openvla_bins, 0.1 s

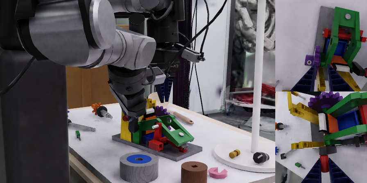R -24 68 1073, 5 55 84, 54 69 -48, 16. L 78 21 1140, 8 100 5, -55 8 -83, 24. Camera 385, 0 -98 -21

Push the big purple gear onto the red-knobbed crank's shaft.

126 128 130 128 128 128 0 128 125 130 125 112 128 59
